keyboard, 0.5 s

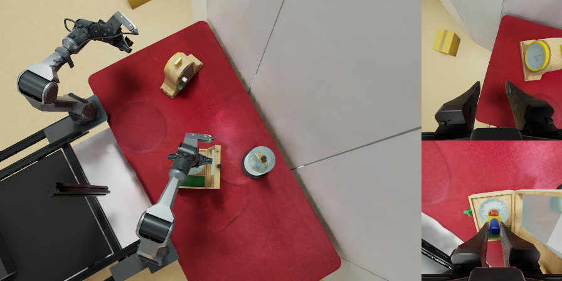R -75 1274 127, 1 100 1, 99 0 -11, 20. L -331 1195 593, 31 90 31, 71 0 -70, 51. Camera 1397, 0 99 16, 100 0 0

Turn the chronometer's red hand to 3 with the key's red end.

R> x3 L> x1
